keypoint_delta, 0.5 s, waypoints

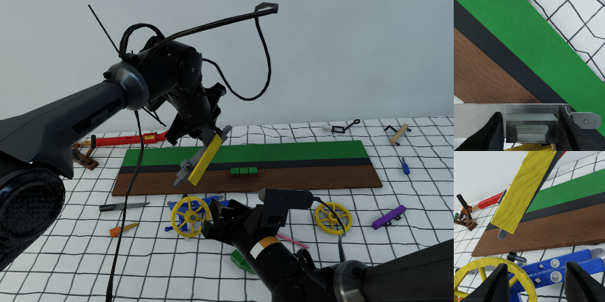R -29 438 307, -49 26 83, 80 52 31, 34. L -68 384 461, 8 91 41, 68 -35 64, 31. Camera 550, -4 70 72, 100 5 0

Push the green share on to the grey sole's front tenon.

R562532441475579436477525480 L500500500493503494507496506
